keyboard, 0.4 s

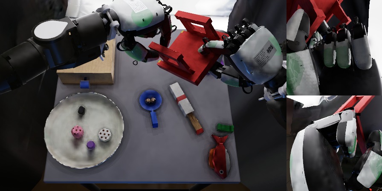R 138 525 331, -93 37 -6, 35 82 -45, 15, tips 37 91 72, 38 49 78, 11 74 12, 24 73 -4, 37 72 -19. L 39 525 347, 73 54 -42, 63 -27 73, 14, tips 50 -93 58, 49 -54 61, 29 -76 1, 46 -71 -7, 57 -73 -27. Camera 702, 0 91 41, 100 0 0

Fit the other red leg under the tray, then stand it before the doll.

R> f1 x15 L> a2 w2 q1 z24
